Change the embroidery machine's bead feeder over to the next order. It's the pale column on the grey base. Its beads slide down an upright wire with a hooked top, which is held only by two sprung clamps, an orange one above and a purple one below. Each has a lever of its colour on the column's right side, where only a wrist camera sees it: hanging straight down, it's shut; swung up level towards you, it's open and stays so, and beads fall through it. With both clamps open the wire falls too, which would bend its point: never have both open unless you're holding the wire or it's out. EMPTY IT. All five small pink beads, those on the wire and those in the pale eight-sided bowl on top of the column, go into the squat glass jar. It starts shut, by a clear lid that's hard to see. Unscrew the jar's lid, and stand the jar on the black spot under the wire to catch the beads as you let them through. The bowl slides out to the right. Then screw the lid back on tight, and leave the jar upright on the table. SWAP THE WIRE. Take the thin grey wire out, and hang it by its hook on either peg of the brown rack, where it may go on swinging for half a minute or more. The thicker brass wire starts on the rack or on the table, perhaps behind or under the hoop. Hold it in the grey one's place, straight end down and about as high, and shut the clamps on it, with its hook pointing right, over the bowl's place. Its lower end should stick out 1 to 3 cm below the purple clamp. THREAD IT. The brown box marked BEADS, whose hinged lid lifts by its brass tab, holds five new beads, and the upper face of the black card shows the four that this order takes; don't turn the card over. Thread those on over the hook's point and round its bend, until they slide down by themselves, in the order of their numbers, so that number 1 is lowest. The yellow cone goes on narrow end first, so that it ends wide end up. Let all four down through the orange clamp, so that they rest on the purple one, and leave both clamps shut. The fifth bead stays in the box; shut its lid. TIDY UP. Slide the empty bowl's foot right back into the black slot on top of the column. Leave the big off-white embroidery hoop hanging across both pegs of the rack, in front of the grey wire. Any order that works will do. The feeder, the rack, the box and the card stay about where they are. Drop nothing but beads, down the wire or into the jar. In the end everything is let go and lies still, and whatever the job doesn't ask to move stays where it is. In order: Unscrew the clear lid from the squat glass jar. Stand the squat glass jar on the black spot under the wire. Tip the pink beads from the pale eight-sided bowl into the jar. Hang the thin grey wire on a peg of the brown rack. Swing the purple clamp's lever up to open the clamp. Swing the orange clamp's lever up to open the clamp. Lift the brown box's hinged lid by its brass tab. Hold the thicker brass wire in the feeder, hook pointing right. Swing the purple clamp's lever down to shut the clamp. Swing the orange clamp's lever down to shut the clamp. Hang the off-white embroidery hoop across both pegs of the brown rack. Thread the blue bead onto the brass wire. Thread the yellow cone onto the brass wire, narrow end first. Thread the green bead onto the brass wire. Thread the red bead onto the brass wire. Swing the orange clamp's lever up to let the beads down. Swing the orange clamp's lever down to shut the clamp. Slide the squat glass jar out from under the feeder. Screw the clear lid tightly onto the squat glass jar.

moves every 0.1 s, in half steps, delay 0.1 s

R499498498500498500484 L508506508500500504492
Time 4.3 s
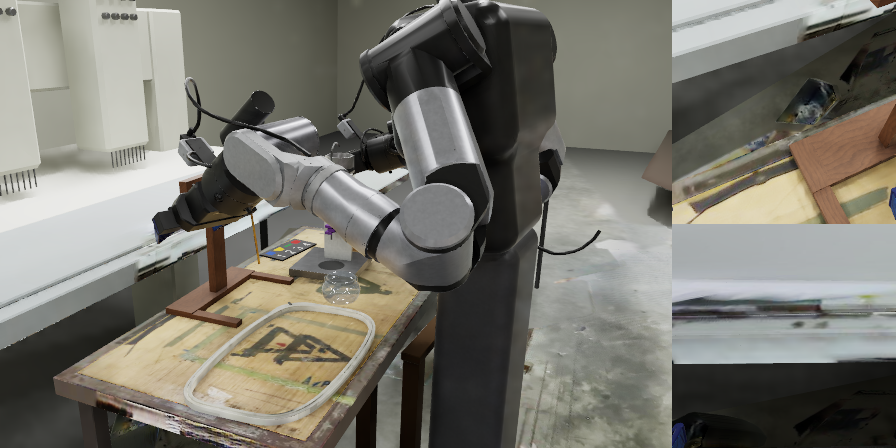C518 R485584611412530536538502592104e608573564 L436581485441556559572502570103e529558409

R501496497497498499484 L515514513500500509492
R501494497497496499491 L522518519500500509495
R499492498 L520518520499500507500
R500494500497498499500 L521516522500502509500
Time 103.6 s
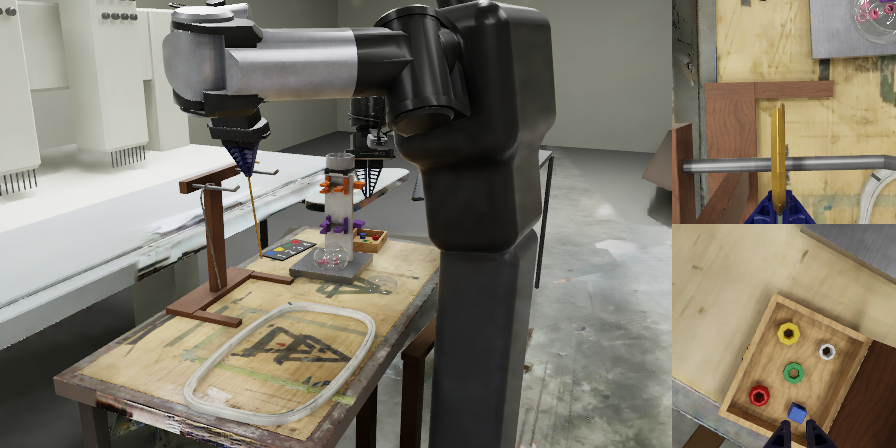C518 R520597601503594466401498484008e580505624 L457567534514593533592499462005e457510450

R499500492490508502495 L515484495
R499500492492508501500 L523490492
R497500493492506501500 L526492490
R499498492490506502500 L526494490
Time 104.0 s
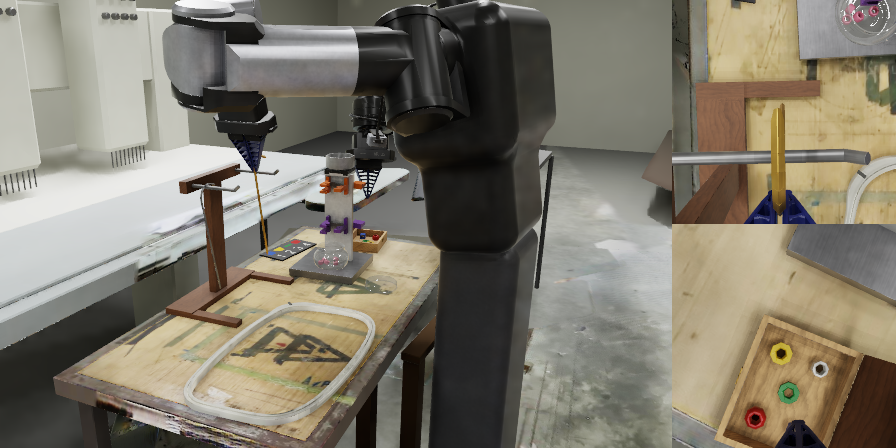C518 R520597599500592460401496490000e582506624 L461565533514593533592500462005e457508449

R497498493490508502504 L526496490
R499500492490508502500 L526496490
R498500495495504502500 L517496495
R498500496494504501500 L518496496
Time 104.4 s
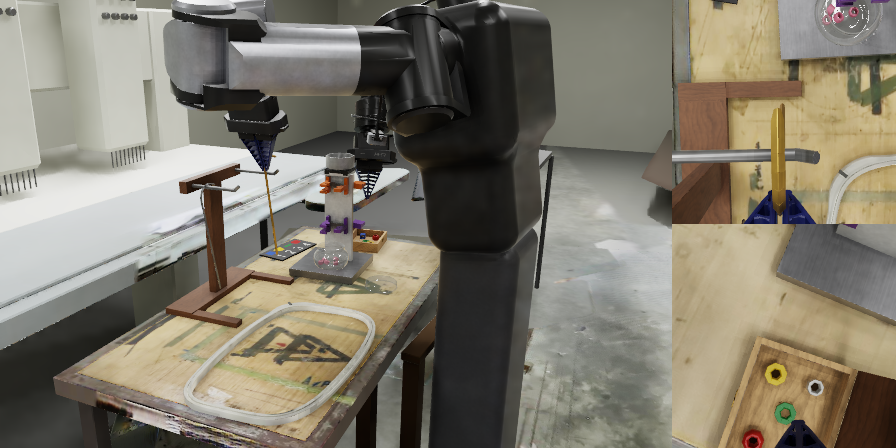C518 R520597597497589454400494495000e584507624 L466564530514593533592500462005e458507446

R497498493492506501500 L524496494
R498500490490508502500 L527496492
R498500490490508502500 L528498494
R499500492490506502500 L528498494e501508497
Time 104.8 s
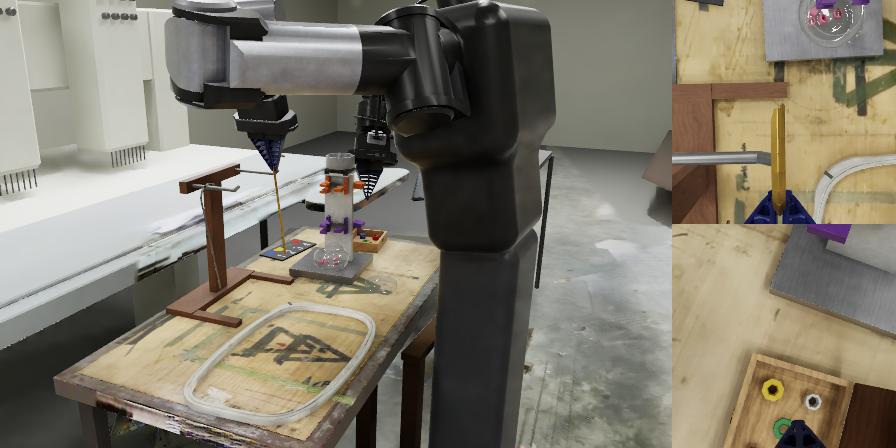C518 R519596595494586449400493500000e585507624 L471564529514593533592500462005e458507445

R499498492490506502500 L527498492
R498498496496504500500 L518498496
R498500496496504502500 L514496507499500503495
R498500495493506503500 L518494516
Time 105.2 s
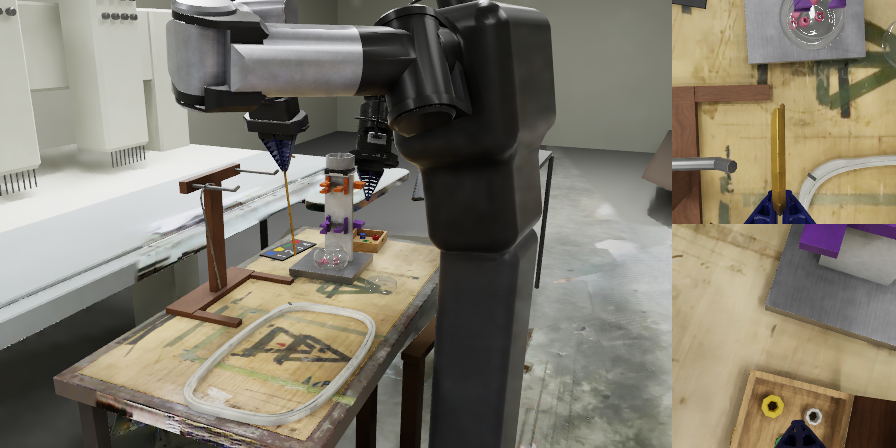C518 R519596594491583444400492504000e586508624 L476563528514594533592500462005e458507445

R499500492490506502500 L522494521498500501495
R499498492492506501500 L522496519496500502495
R497498493492506501500 L520496520
R499500492492506501500 L520496520496500502495
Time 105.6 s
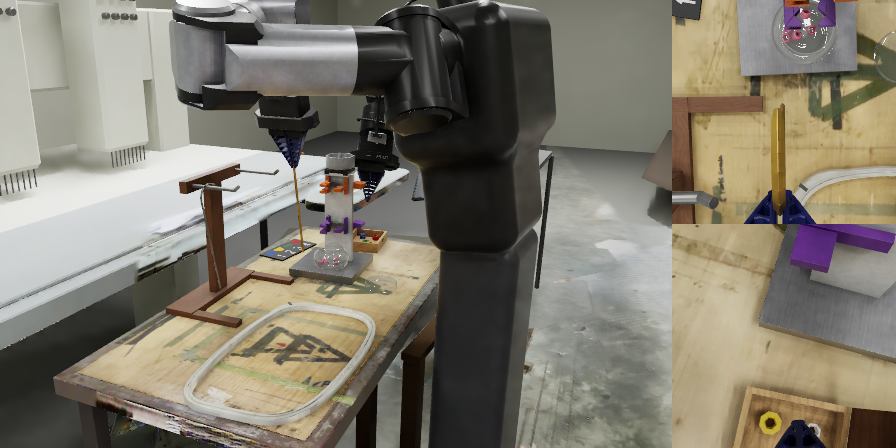C518 R519596592488579440401491508000e587509624 L480563532513594531593500462005e457507451

R498500495492506501500 L519496518
R499500494492506501500 L518496521496500502495
R498500495492506501500 L516498521495500502495
R499500494492506501500 L515498524493498503495
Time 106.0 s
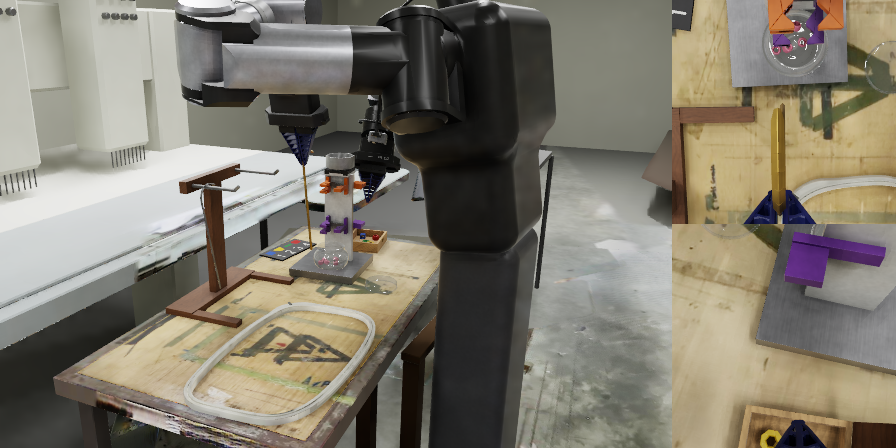C518 R519596590485575436401491513000e588510623 L484562535512595528593499462005e456507458

R497498493492506501500 L515498524494498505495
R497498493492506501500 L517496523495500504495
R498500495495506502500 L517496523495500502495
R499500494495506502500 L517498523493498503495
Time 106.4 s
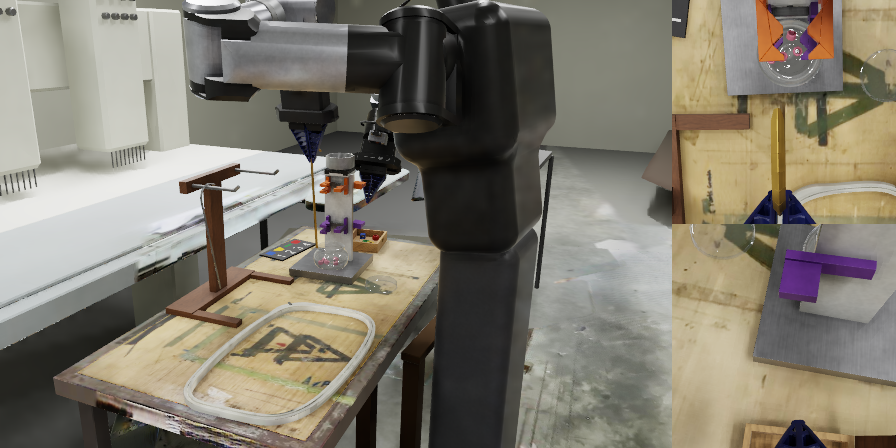C518 R519596589481571432402491518000e589511623 L488562540510597524593499463005e457506468

R499498494494504501500 L513498520495498502495
R498498490490504502500 L513498518495498504495
R497498488488506503500 L513500520495498504495e511476535
R499502487487508501500 L517502523495500502495e512472536
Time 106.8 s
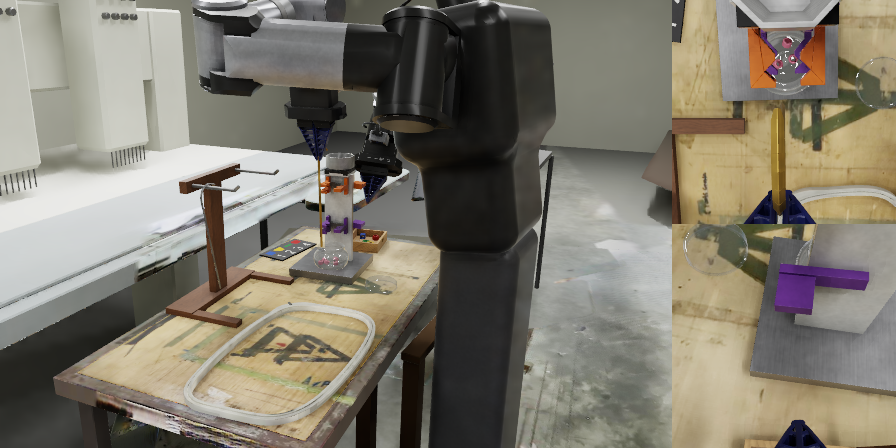C518 R519596587478567429403491522000e590511623 L492562544508598520593500464005e458504476

R496500491490508502500 L513500520495498502495
R498500490490508502500 L513500518495498504495
R499500492492506501500 L508500514
R498500490490508502500 L501500508
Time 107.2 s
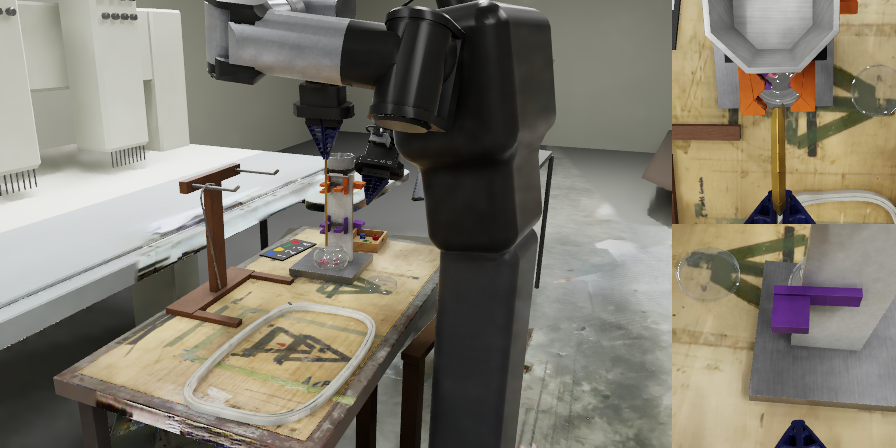C518 R518596585473561426404492528000e592513623 L495562547506598517594500465005e461500482

R495498485485510505500
R499500483484512503500 Le503482501
R499502487487510501500 Le504480500
R497500488487508501500
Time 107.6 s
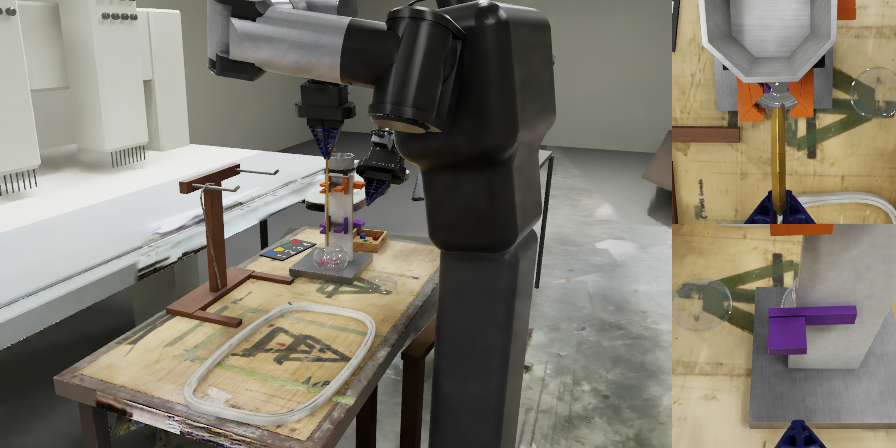C518 R518596582466553422407493536000e594515622 L495562548506598517594500465005e461499483

R497498488488508503500
R500500489488506503500
R498500490490506502500
R497500488490508502500
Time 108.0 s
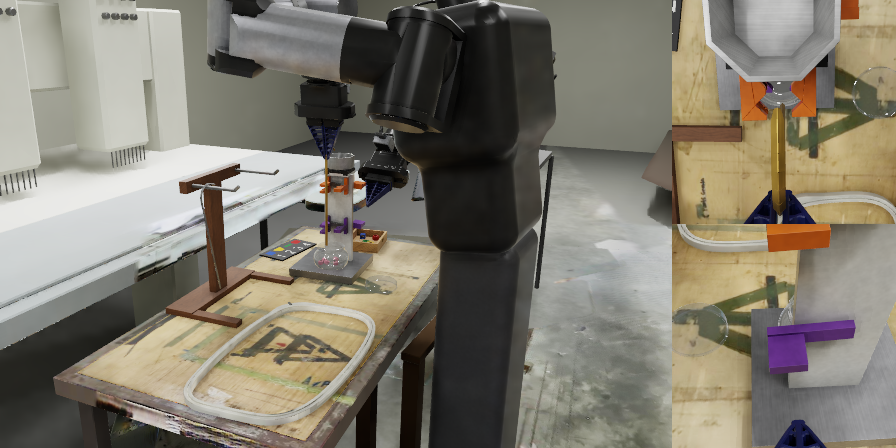C518 R518595580462546420409495541000e595517622 L495562548506598517594501465005e461498483

R496498491492506501500
R498500490492504501500
R498498490490506502500 Le503488501
R500500489489506500500 Le503488501
